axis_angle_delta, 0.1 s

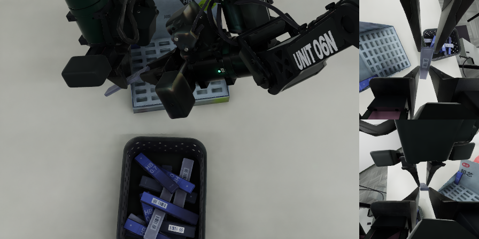R 352 17 182, 14 85 -50, 86 -36 -35, 20. L 359 61 153, -38 -28 -88, -91 29 30, 18. Camera -13 -13 838, 40 -2 -92, -2 -100 1

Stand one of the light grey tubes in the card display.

right position: 0.1 0.2 -0.1; rotation: 0.86 0.47 0.21 0.1; gripper: 0.0
left position: 0.0 0.0 0.0; rotation: -0.09 -0.89 -0.44 0.1; gripper: 3.3
